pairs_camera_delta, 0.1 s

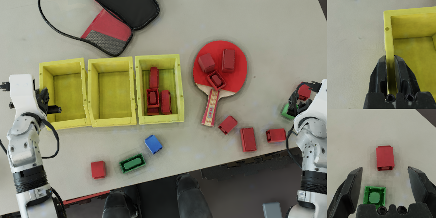R 372 -28 805, 30 -55 78, 92 38 -9, 61. L -314 -47 807, -8 -61 79, 100 -10 2, 11. Camera 838, 0 -26 -96

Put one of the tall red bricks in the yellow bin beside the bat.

R: position x=-5 y=-3 z=-4 rotation rx=+8.8 ry=+1.2 rz=-7.0 grip=+1 | L: position x=+0 y=+0 z=+0 rotation rx=+0.0 ry=+0.0 rz=+0.1 grip=-11
